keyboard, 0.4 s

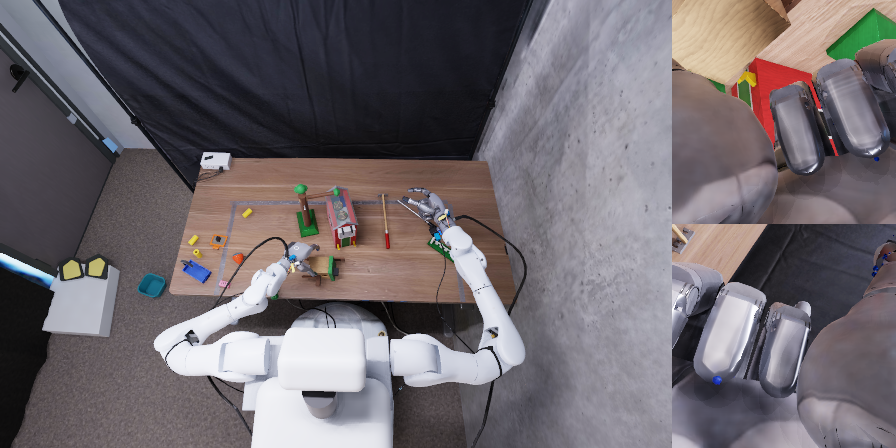R 253 1152 703, -91 23 34, -41 -52 -75, 60, tips -64 -128 236, -63 -202 236, -28 -145 135, -6 -146 132, 13 -153 122. L -117 1342 512, 17 99 -1, 3 1 100, 92, tips -83 116 217, -87 225 216, -37 152 123, -16 154 121, 3 162 113. Camera 1455, -2 89 46, 100 2 0

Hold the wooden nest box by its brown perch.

R> x1 L> d6 f7 s7 i1 e2 j2 z2
